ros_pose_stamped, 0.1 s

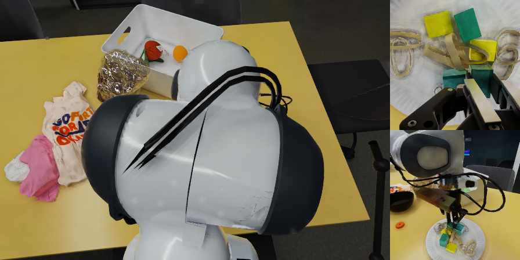R 410 -185 43, 0 0 -100, 21 98 0, 26. Camera -7 -8 820, 47 -9 -88, -19 -98 0
pose: {position: {x: 0.4096, y: -0.1853, z: 0.0431}, orientation: {x: 0.104, y: 0.995, z: -0.001, w: 0.001}}
gripper: {position: 0.0263}

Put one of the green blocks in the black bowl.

pose: {position: {x: 0.4096, y: -0.1853, z: 0.0607}, orientation: {x: 0.104, y: 0.995, z: 0.002, w: -0.001}}
gripper: {position: 0.0000}
